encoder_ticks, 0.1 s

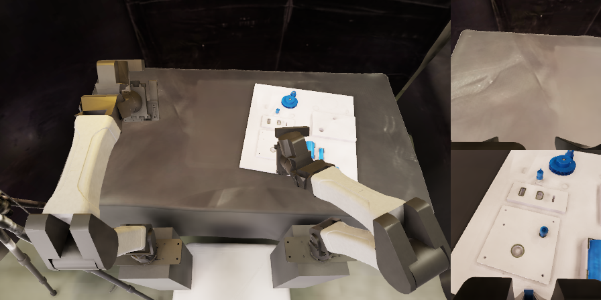R joints 25 65 26 -7 15 15, 259 -167 31, 71 4 -70, 6 -100 -1, 9. L joints -1 73 72 -43 -1 -1, 333 248 212, 72 0 -69, 0 -100 0, 73. Camera -145 14 821, 51 0 -86, -1 -100 -1
2328,2788,2341,1964,2214,2224,9,2041,2877,2868,1558,2040,2041,73

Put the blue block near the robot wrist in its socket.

2329,2778,2350,1946,2214,2225,0,2041,2877,2868,1558,2040,2041,73
